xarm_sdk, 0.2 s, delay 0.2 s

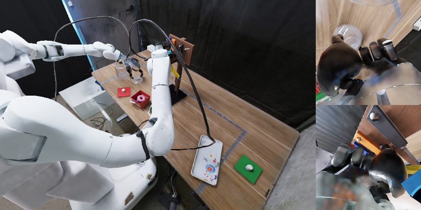R 695 38 339, 98 1 -20, 1 -100 0, 23, tips -22 -144 243, -21 -178 243, -5 -142 145, 21 -138 143, 37 -147 131. L 577 330 48, 2 8 -100, 97 -23 0, 59, tips -49 133 233, -50 205 231, -20 154 132, 0 155 130, 15 166 116. Camera 142 -497 750, 40 50 -76, 77 -64 -1
right.set_servo_cartesian([695.4, 38.1, 339.2, 179.3, -78.4, 1.0])
right.set_gripper_position(206)
right.move_thumb(-21.6, -144.4, 242.9)
right.move_index(-20.8, -178.4, 243.4)
right.move_middle(-5.0, -142.1, 144.6)
right.move_ring(20.6, -137.9, 143.4)
right.move_little(36.7, -147.2, 130.8)
left.set_servo_cartesian([576.7, 329.8, 47.6, -179.9, -4.9, 76.8])
left.set_gripper_position(523)
left.move_thumb(-48.7, 132.9, 233.5)
left.move_index(-49.9, 205.1, 231.5)
left.move_middle(-19.6, 154.5, 132.4)
left.move_ring(0.4, 155.5, 130.2)
left.move_little(14.9, 165.9, 116.0)

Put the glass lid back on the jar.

right.set_servo_cartesian([696.1, 37.8, 339.3, 178.2, -78.6, 1.8])
right.set_gripper_position(321)
right.move_thumb(-23.8, -139.8, 244.4)
right.move_index(-21.6, -181.1, 244.1)
left.set_servo_cartesian([574.6, 338.5, 117.1, -180.2, -5.0, 76.9])
left.set_gripper_position(126)
left.move_index(-49.6, 204.3, 231.4)
left.move_middle(-19.7, 154.5, 132.3)
left.move_ring(0.3, 155.5, 130.1)
